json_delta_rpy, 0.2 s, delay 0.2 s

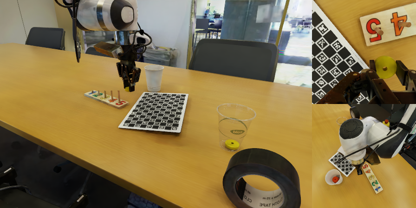R 647 21 61, 0 0 -100, 47 88 0, 37. Camera -9 -370 352, 83 35 -43, 39 -92 1

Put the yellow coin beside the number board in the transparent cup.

{"arm": {"position": {"x": -8.4, "y": -22.8, "z": 5.8}, "grip": 0.00}}
